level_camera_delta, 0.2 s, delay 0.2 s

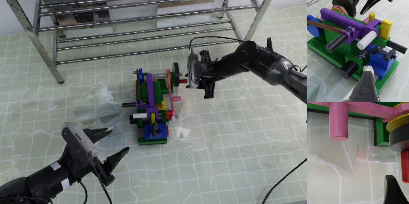R 116 612 411, -52 81 26, -7 -34 94, 29. L -86 523 181, 69 38 62, 66 2 -75, 59. Camera 676, 0 88 48, 100 0 0

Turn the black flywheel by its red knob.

R493513506501500500499 L500500500500500500501
